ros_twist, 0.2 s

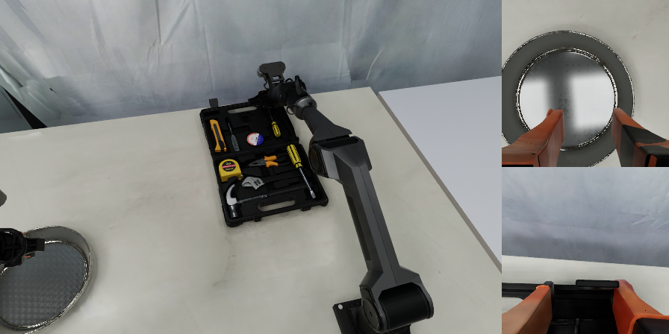R 686 -256 44, 72 5 -69, 6 -100 0, 45. L 224 332 175, 37 -4 -93, -10 -100 0, 40. Camera -92 -15 717, 60 -15 -78, -21 -98 2

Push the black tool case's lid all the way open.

right_twist: {linear: {x: -0.008, y: -0.003, z: 0.008}, angular: {x: 0.00, y: -0.01, z: -0.01}}
right_gripper: {position: 0.046}
left_twist: {linear: {x: 0.000, y: 0.000, z: 0.000}, angular: {x: 0.00, y: 0.00, z: 0.00}}
left_gripper: {position: 0.040}
